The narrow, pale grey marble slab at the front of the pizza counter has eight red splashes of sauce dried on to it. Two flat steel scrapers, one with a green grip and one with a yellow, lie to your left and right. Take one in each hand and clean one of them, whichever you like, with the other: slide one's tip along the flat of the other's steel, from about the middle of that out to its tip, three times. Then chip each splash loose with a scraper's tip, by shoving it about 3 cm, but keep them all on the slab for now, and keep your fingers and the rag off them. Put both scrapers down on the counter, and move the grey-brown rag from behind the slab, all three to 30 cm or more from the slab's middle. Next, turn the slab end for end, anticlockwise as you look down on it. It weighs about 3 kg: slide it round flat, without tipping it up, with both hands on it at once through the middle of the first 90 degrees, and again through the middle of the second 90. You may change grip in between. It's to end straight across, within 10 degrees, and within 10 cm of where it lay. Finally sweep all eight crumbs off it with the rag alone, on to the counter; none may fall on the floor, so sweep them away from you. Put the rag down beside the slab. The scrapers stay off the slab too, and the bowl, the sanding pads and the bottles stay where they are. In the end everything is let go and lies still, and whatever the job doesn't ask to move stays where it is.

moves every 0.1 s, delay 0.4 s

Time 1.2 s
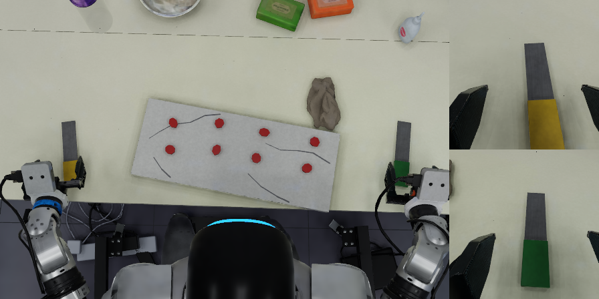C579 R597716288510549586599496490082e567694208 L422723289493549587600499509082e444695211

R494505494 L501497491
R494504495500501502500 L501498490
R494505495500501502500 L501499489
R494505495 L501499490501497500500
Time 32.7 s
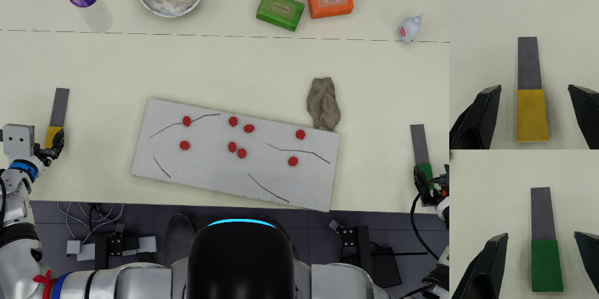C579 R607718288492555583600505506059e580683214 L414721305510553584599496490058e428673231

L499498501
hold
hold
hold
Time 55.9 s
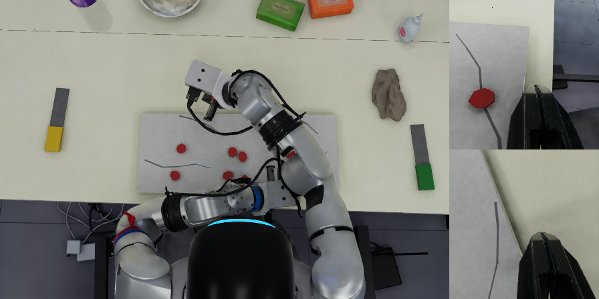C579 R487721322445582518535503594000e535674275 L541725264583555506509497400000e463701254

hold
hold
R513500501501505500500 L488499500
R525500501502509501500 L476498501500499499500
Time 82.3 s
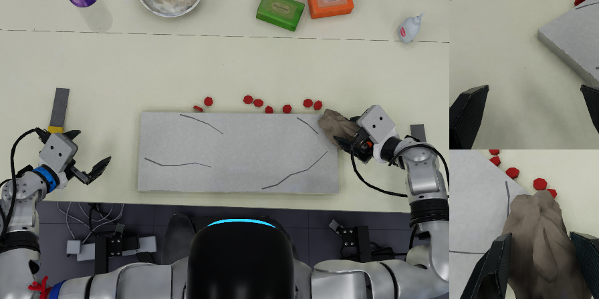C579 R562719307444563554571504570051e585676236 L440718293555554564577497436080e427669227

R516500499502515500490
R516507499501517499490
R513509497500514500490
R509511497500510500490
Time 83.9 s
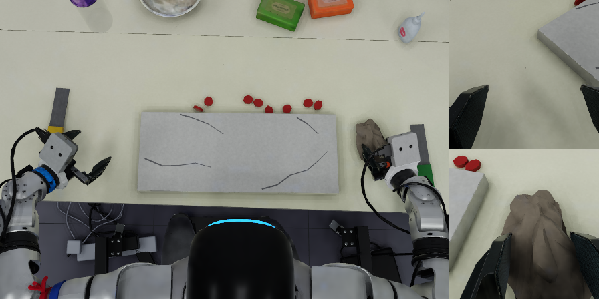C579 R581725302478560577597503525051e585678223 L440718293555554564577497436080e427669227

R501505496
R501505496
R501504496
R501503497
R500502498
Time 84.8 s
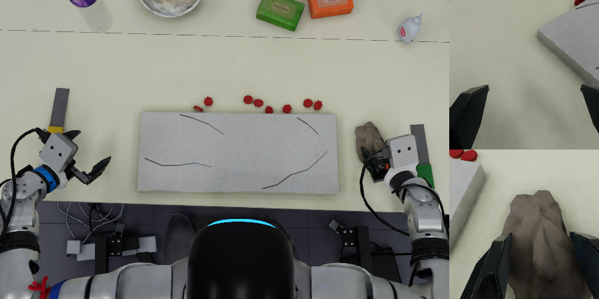C579 R581728301479561576597502525051e584679222 L440718293555554564577497436080e427669227

R500500500500500500528
R500500500500500500528
R500500500500500500522
R500500500499500500505
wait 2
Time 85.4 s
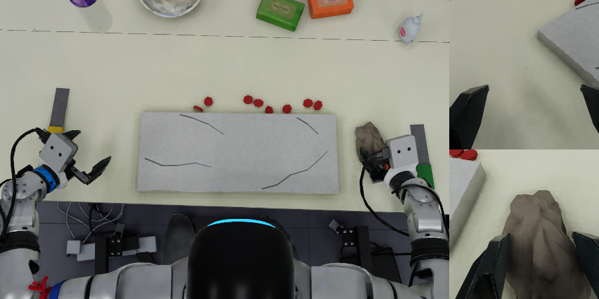C579 R581728301478561576597502525064e584679222 L440718293555554564577497436080e427669227

hold
R500484501
R500469500
R507453494
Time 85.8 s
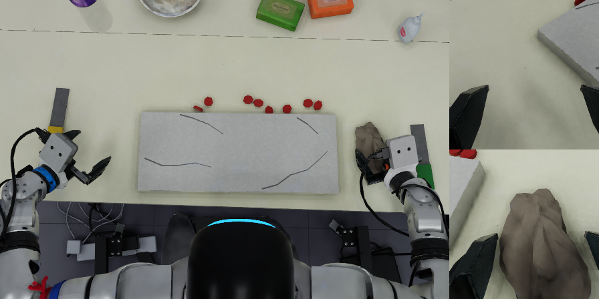C579 R582728301479562576597502525077e584678222 L440718293555554564577497436080e427669227

R513445488
R510459494503501502500
R502474504505500503500
R499488506504500502500
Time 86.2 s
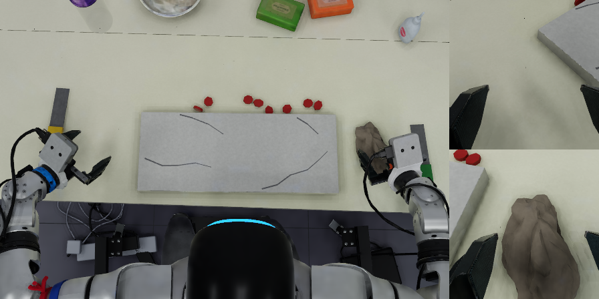C579 R582722300479563574596501526077e586674221 L440718293555554564577497436080e427669227

R501496501
R502497501
R501498501
hold
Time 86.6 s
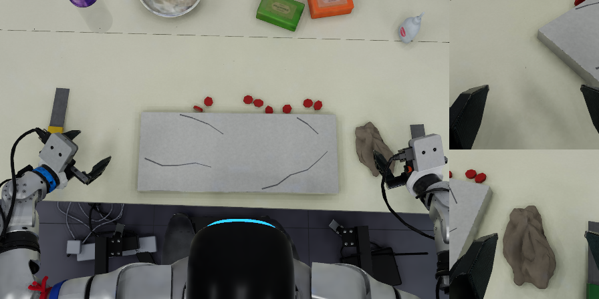C579 R585711297479562575597501526077e587666217 L440718293555554564577497436080e427669227

hold
hold
hold
hold
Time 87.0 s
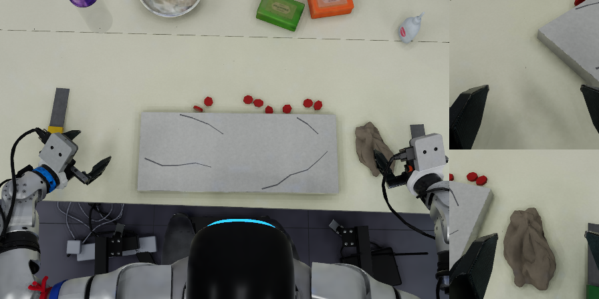C579 R585710297479562576597502526077e587665217 L440718293555554564577497436080e427669227

hold
hold
hold
hold
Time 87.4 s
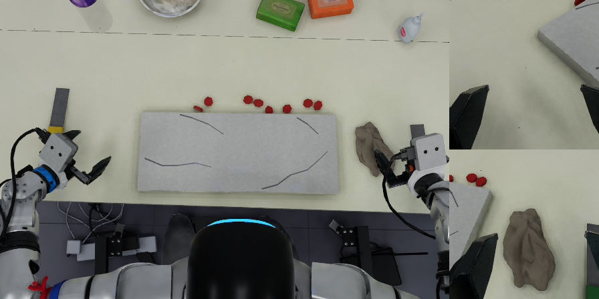C579 R586710298479561576597502525077e587665217 L440718293555554564577497436080e427669227

hold
hold
hold
hold
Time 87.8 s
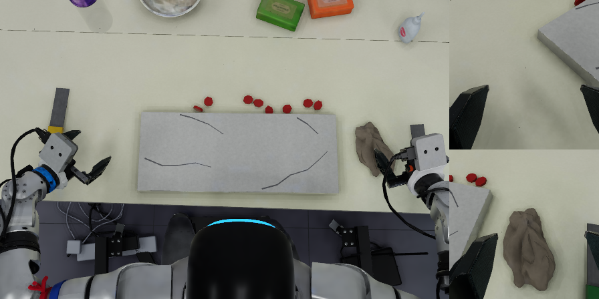C579 R586710298479561576597502525077e587665217 L440718293555554564577497436080e427669227

hold
hold
hold
hold
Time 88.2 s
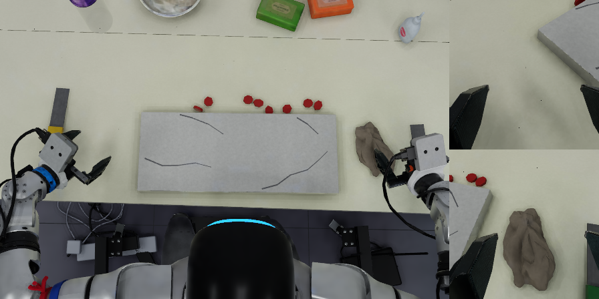C579 R586710298479561576597502525077e587665217 L440718293555554564577497436080e427669227

done
